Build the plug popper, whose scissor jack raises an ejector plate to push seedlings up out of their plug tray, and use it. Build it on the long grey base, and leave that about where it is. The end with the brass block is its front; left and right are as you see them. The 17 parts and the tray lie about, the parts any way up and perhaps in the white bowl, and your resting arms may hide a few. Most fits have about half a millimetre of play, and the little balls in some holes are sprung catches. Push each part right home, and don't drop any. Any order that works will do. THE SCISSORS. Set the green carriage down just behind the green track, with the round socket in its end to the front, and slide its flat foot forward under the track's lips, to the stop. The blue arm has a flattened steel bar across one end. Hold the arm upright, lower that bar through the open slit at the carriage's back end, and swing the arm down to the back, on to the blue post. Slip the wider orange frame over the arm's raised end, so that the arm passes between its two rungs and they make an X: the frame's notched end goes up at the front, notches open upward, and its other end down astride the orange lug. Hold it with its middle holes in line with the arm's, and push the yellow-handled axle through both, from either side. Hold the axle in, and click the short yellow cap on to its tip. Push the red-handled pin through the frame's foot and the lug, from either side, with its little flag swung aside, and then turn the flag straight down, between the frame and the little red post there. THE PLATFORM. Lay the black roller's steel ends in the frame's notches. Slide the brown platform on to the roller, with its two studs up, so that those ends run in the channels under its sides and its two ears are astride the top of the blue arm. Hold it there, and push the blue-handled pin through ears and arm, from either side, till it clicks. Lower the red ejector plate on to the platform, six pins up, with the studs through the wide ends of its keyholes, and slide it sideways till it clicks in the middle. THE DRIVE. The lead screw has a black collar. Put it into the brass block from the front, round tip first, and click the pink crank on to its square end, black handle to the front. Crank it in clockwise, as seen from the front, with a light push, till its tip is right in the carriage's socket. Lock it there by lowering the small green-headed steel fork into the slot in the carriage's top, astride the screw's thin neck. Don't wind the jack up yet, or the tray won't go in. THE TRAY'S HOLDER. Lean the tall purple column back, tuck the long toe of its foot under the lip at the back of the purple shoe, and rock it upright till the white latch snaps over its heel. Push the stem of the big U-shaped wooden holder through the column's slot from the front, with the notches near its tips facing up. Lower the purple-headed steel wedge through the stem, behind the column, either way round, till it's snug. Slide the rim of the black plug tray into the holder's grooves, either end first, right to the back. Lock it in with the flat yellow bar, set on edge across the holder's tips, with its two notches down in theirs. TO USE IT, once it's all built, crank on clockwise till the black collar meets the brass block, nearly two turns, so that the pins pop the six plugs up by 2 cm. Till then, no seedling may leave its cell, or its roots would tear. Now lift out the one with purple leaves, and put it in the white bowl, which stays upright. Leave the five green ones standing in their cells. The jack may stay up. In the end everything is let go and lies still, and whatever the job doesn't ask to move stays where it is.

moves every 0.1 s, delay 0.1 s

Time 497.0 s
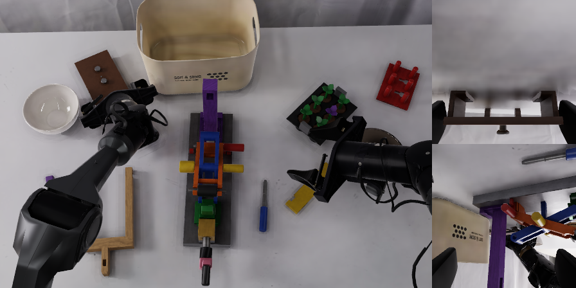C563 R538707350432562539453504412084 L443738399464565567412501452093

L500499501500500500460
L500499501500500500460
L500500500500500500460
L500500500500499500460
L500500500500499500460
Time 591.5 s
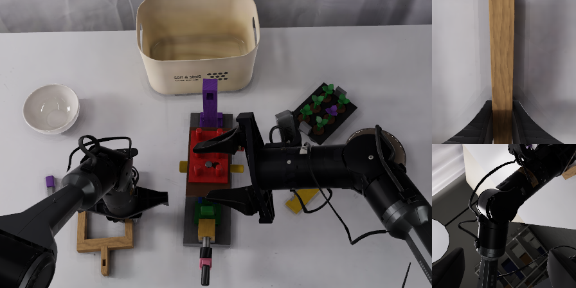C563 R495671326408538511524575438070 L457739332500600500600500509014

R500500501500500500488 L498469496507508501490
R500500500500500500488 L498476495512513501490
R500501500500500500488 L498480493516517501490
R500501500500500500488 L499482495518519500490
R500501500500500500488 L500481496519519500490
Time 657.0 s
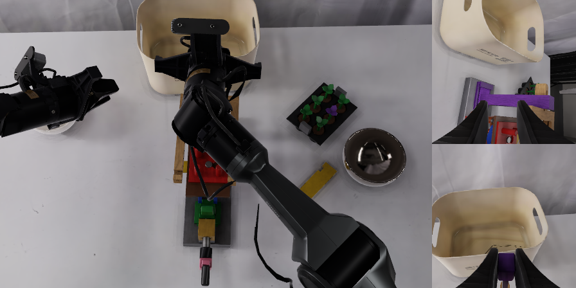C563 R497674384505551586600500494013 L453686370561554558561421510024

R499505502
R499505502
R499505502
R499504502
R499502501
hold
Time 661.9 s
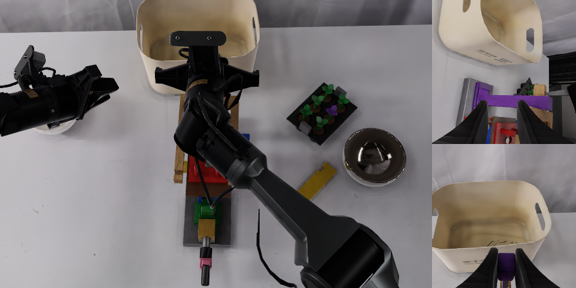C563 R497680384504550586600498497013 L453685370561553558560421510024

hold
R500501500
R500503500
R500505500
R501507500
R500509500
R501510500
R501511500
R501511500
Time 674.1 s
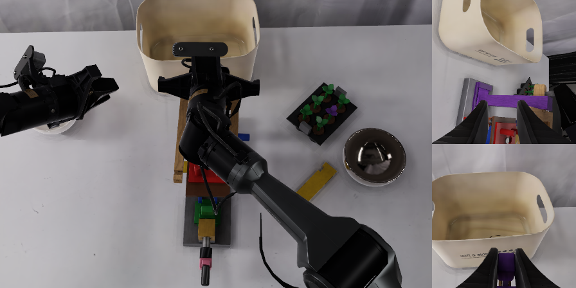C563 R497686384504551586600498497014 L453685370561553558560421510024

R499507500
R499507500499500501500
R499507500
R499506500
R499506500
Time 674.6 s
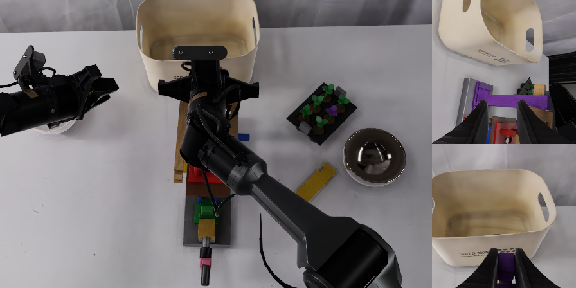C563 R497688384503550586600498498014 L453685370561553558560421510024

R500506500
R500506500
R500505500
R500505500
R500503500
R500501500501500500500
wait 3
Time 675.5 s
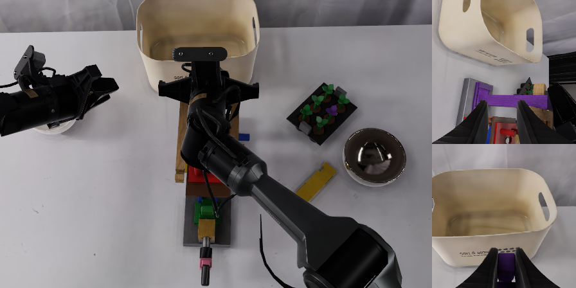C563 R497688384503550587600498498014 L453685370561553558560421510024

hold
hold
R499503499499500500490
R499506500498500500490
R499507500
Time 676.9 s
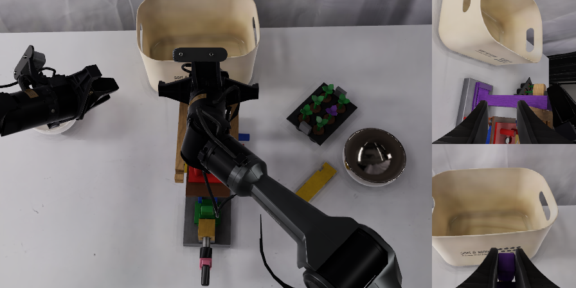C563 R497689384503550586600498498013 L453685370561553558560421510024

hold
hold
hold
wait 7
R500499500500501500514
R500499500500500500514
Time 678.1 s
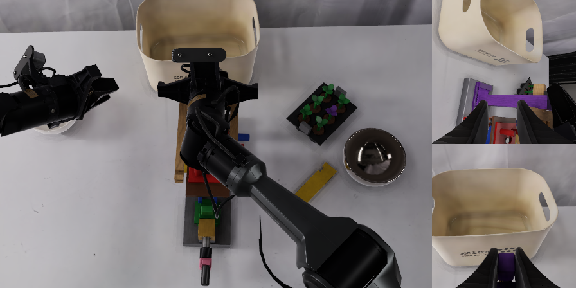C563 R497689384503550587600497498014 L453685370561553558560421510024

R500499500501500501511
hold
hold
hold
hold
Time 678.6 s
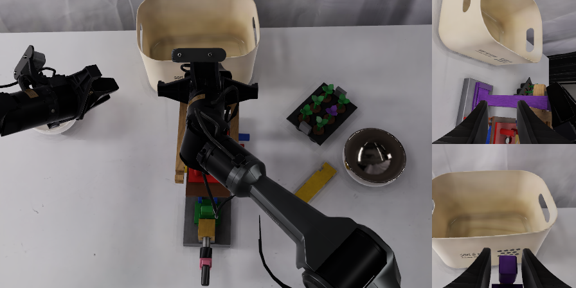C563 R497688384504549587600497497025 L453685370561553558560421510024

hold
hold
R499498500
R500498500
R500498500
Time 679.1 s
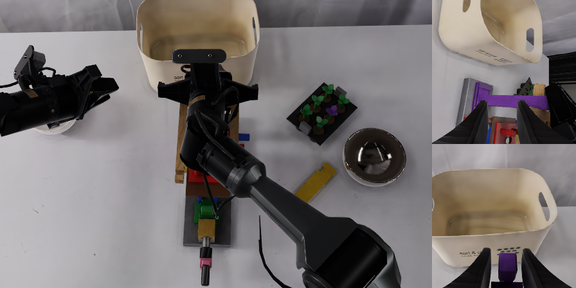C563 R497689384503549587600497498025 L453685370561553558560421510024

hold
hold
hold
R502487488499501500512
R503476475499501500512
R518480477496506501507
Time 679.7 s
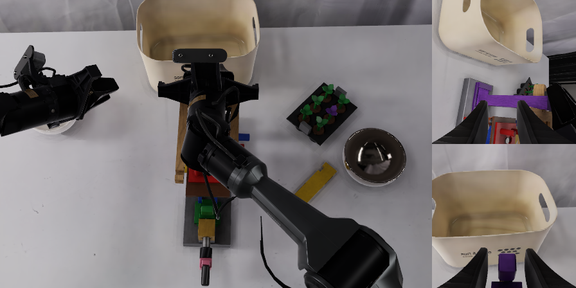C563 R497687382503549587600498498034 L453685370561553558560421510024

R532491484493510502500
R544504492490513503500
R540509497491512501500
R541509497491512501500
R542508496491512502500
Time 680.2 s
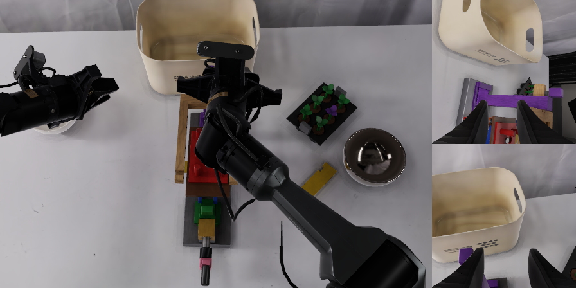C563 R508682378510555583599502486037 L453685370561553558560421510024

R547508495490514503500
R537507496492511502500
R536512495491512502500
R538518494490513503500
R538521494490514503500
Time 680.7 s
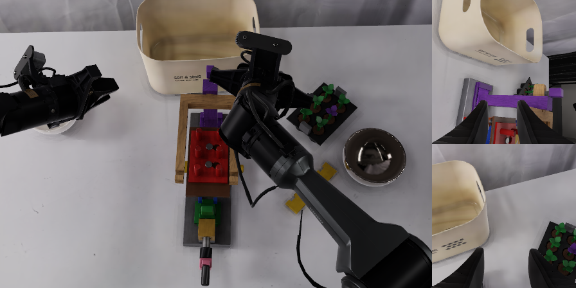C563 R522684377520563575596503471037 L453685370561553558560421510024

R537527492489516504500
R534533491488517504500
R528534491489515504500
R524542492488515504500
R520548492488516504500
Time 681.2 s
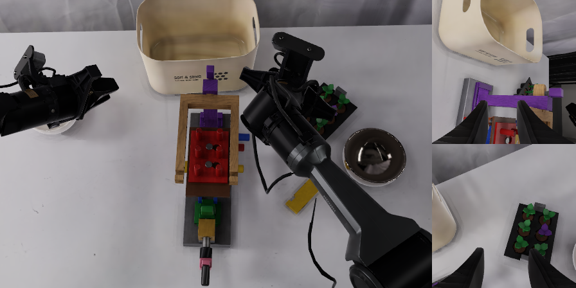C563 R535692376530572562588504453037 L453685370561553558560421510024

R518550492488516504500
R513537493490512502500
R509533494492510501500
R505529495493508501500
R503528496494508502500
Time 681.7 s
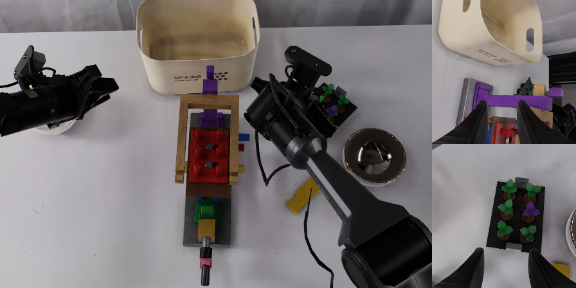C563 R540705374535579550580502441037 L453685370561553558560421510024

R503526496494507502500
R504522497495507501500
R504518497495506501500
R504516497496505501500
R504515497496505501500
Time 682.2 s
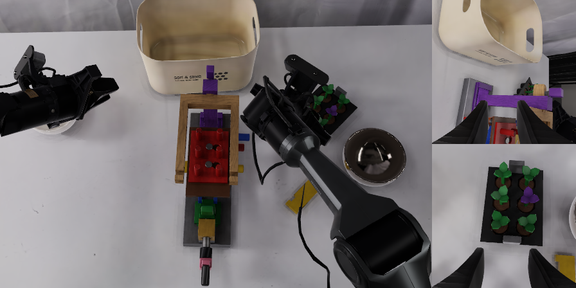C563 R540713374536582544577501436037 L453685370561553558560421510024

R503515497496505500500
R503516497496505500500
R503514497496504500500
R503510497497503500500
R503507497497503500500
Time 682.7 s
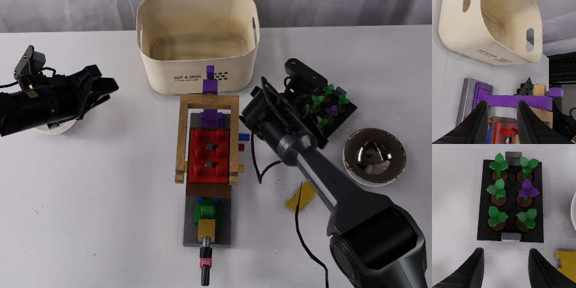C563 R540716373537583541575500433037 L453685370561553558560421510024

R503506498497503500500
R503506498497503500500
R503507497497502500500
R504507497497502499500
R504507497497502499500
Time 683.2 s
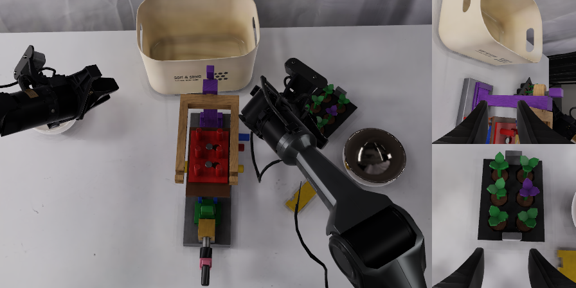C563 R540716374537583541574500433037 L453685370561553558560421510024

R504507497497502499500
R504507497497502499500
R504507497497502499500
R503505498
R502503498
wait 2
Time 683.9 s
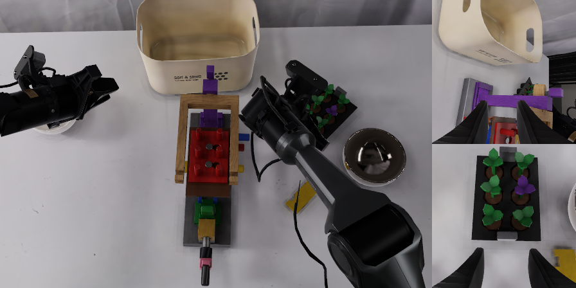C563 R541718373539584539573498432037 L453685370561553558560421510024

hold
R504511503
R507519506
R508525508
R507525508
R504518507
R503513507
R503511507
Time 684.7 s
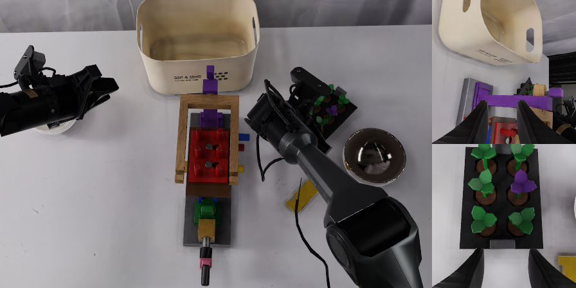C563 R544726374539585536572496430037 L453685370561553558560421510024

R503510506
R503510506
R503510505
R503510505
R503509505
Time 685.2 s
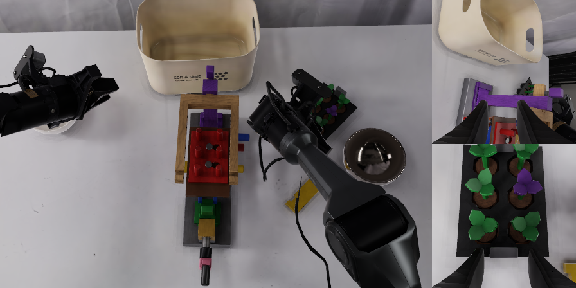C563 R545730376539585536572497430037 L453685370561553558560421510024

R501506504
R501503504
R500502503
R500501503
R500501503
R500501503
R500501503
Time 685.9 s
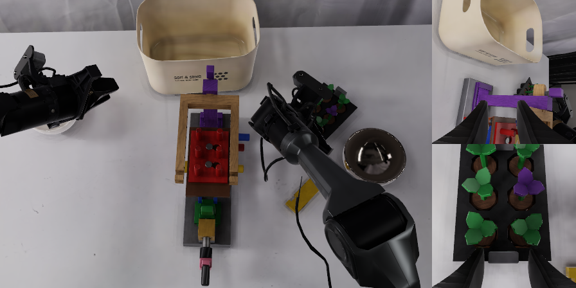C563 R545731376539584537572497431037 L453685370561553558560421510024

R500501502
hold
hold
hold
hold
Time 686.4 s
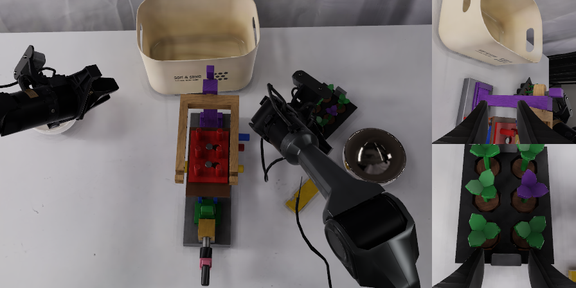C563 R545731377539584538573497431037 L453685370561553558560421510024

hold
hold
hold
R500500500500500500462
R500500500500500500462
R500500500500500500477
R500500500500500500477
R500500500500500500477
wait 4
R499491498500498500490 L499500500500500500515
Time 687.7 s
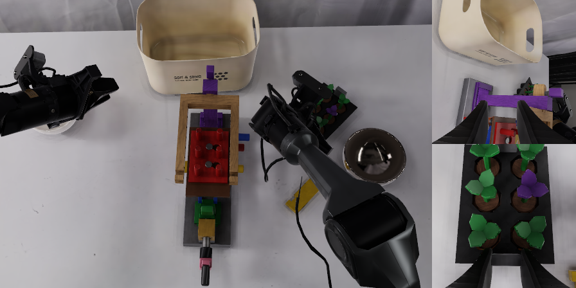C563 R545731377539584538573497431023 L453685370561553558560421510024

R499482495500497499490 L500500500500500500515
R499477486500489499490 L500500500500500500508
R498472479501481500490
R497470474502476501490
R495469474503473501490
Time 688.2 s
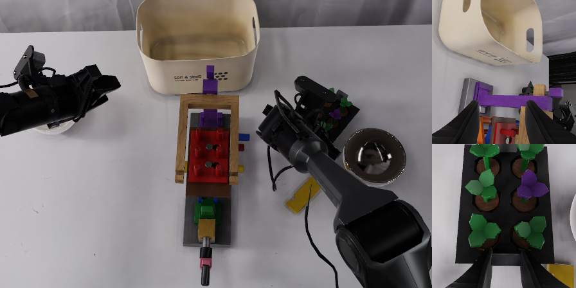C563 R547728371535585539580495440023 L453685370561553558560421510038

R496470473503473501490 L504502486503506505500
R497471471503473500490 L508504473505512510500
R497473469503473501490 L511505461508517514500
R495474467503473501490 L513505456509520515500
R494475466503474502490 L515506455509521515500
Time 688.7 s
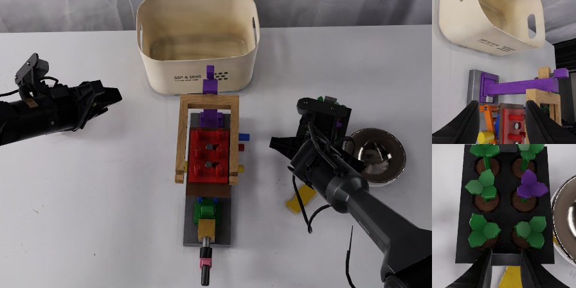C563 R548720357519585549596494473023 L455686363562556555567426499038

R493476465503474502490 L515506455509522515500
R493476464503474502490 L515506455509522514500
R492477464503473502490 L514506456509522514500
R490478464503473502490 L514507456510522513500
R489479464503473503490 L513507457510522513500
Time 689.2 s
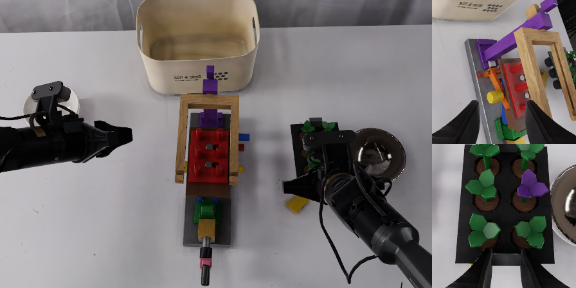C563 R548713341500586551600495508023 L460687347565562544576442471038

R488480465504474503490 L513507457510523512500
R487480465504474503490 L512507458509523512500
R486481466504474502490 L512507458510523511500
R485482465503474502490 L512507458510523511500
R483484465502474502490 L511507459510523510500
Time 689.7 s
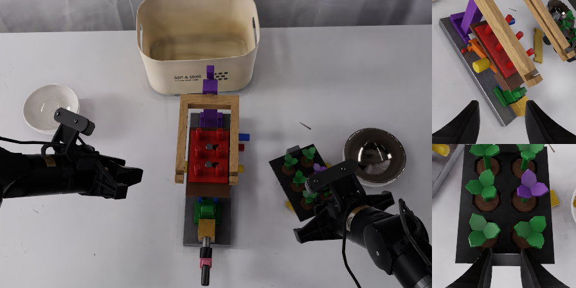C563 R545708325480585548590496543023 L465689332566567534571459443038

R482485466502474502490 L511507459509524510500
R480486468502474502490 L511507460509524509500
R479486469502474502490 L510507460509524509500
R477487471502474503490 L510507461509524508500
R475488472501474503490 L509507462509524507500
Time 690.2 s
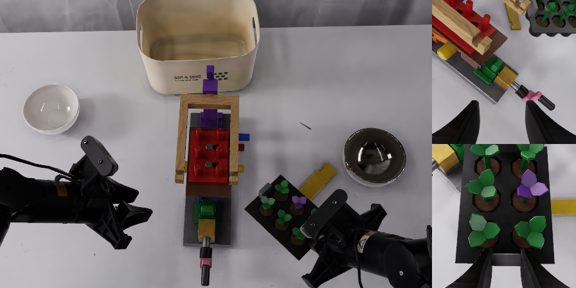C563 R539705311465586538569497573023 L470690318566572522553476419038

R472489474501474503490 L509507463509524507500
R470489476501474503490 L509507463509524507500
R466488479502473503490 L508507463509525506500
R463488483502473504490 L508507464509525506500
R462490487502475504490 L507507466508524505500
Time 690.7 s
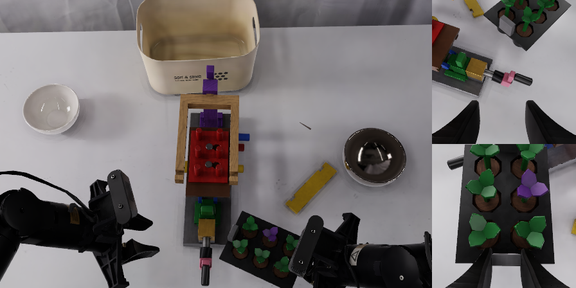C563 R531704300454586522539497592023 L475691306565575511526491404038

R464492490501478504490 L506507469507521505500
R468492493501482504490 L504506474505517504500
R473492496500486503490 L501505482503511503500
R476492497500488503490 L500504489501506502500
R479492498500490503490 L499504493500503501500
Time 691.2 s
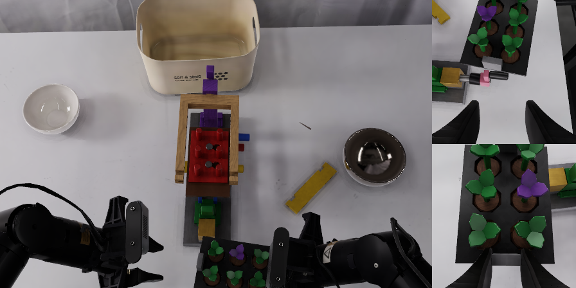C563 R521704297449586510514497599023 L477692297563577503504500400038

R481492498500492504490 L499504494
R482492498500493504490 L499503494
R483492497500493504490 L499503494
R483491497500493504490 L499503495
R484491498500494503490 L499503495
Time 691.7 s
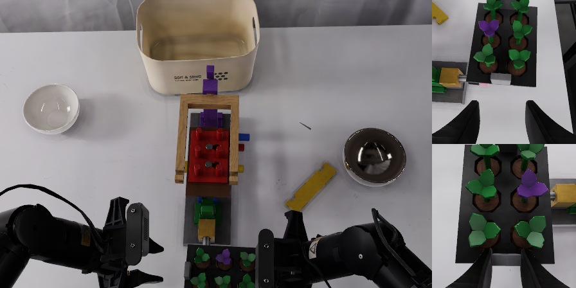C563 R516704296449586505504497600023 L477692297563578503503501400038

R487491498500496503490 L499503495
R490492498500497503490 L499503495
R492492498499498503490 L499503495
R492492498499498503490 L499502495
R492492499500499503490 L499501496
